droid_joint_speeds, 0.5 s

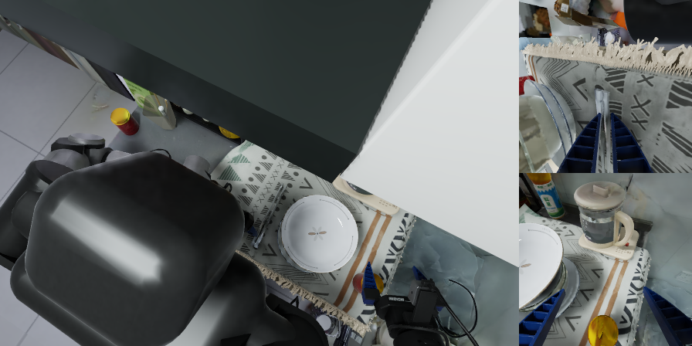R joints 47 -38 -47 -125 74 -59 34, 240 -405 202, 73 34 -60, 41 -91 -1, 102. L joints -24 39 -62 -120 -134 -52 22, 171 -63 22, -4 -65 -76, -3 76 -65, 12. Camera 89 -132 963, 26 15 -96, 50 -87 0

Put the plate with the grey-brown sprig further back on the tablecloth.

[0.00, 0.00, 0.00, 0.00, 0.00, 0.00, 0.00, 0.00, -0.03, 0.10, 0.07, -0.16, 0.06, -0.07, -0.05, 0.89]
